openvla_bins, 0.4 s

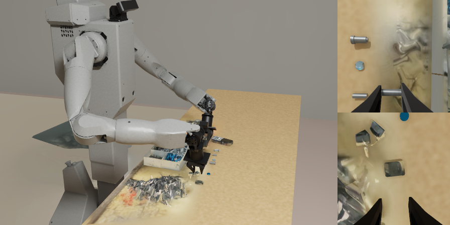R 129 257 1605, 10 79 61, 93 14 -33, 32. L 184 165 1901, -14 97 -19, -97 -9 24, 24. Camera 874, 0 -94 -34

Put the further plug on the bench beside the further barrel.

128 128 128 128 128 128 93 134 146 85 128 128 128 43
